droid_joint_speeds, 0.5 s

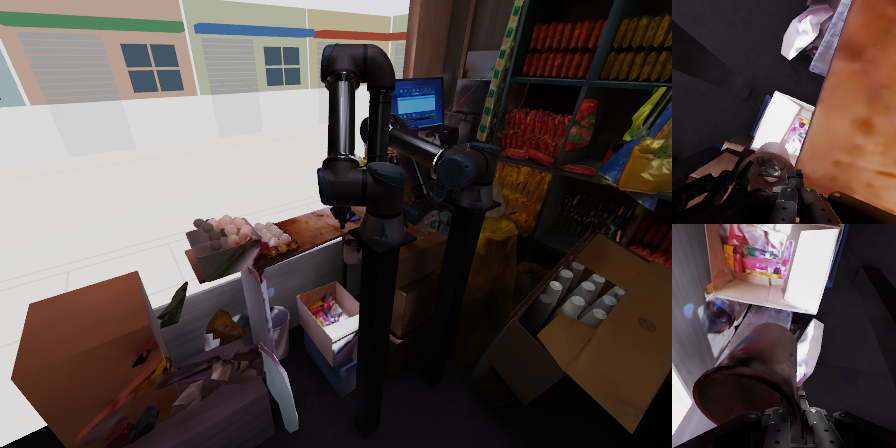R joints 97 -10 133 -223 -50 -89, 300 99 -67, 6 66 -75, -98 -10 -16, 10. L joints 55 -51 143 -182 -90 33, 362 147 41, 0 0 -100, 93 38 0, 1. Camera -638 843 717, 73 -48 -48, -55 -83 0

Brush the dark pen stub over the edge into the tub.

[-0.02, 0.00, 0.01, 0.00, -0.01, -0.01, 1.00, 0.00, 0.00, 0.00, 0.00, 0.00, 0.00, 1.00]
